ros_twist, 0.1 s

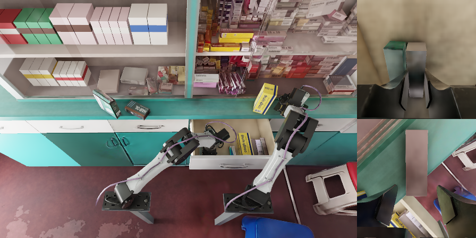R 473 -553 233, 54 -49 -68, -66 -75 0, 77. L 298 -126 38, 27 2 -96, 2 -100 -2, 26. Camera -165 26 1185, 53 2 -85, 2 -100 -1

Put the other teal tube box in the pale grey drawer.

right_twist: {linear: {x: 0.001, y: -0.001, z: -0.010}, angular: {x: 0.00, y: 0.00, z: 0.00}}
right_gripper: {position: 0.077}
left_twist: {linear: {x: 0.000, y: 0.034, z: -0.001}, angular: {x: 0.00, y: 0.00, z: 0.00}}
left_gripper: {position: 0.023}
